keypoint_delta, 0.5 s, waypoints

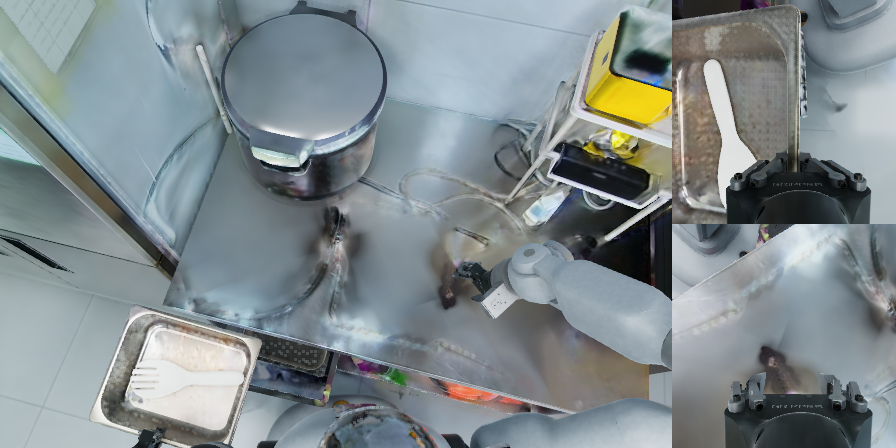R 302 1071 298, -18 96 20, -64 -27 72, 63. L -375 1190 -8, 7 93 37, -25 37 -89, 12. Camera 1821, 1 92 39, 100 -1 0

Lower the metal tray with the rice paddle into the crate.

R500500500503501497497499503 L580681486505497506498507485
